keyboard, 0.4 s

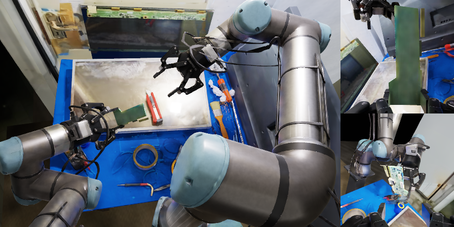R 45 643 368, -75 45 -47, -65 -41 64, 64. L -88 734 297, 71 46 52, 37 39 -84, 50. Camera 975, 9 91 40, 99 -10 0

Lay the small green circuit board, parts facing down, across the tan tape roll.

R> w1 L> d9 f51 s23 k13 e1 j20 x24
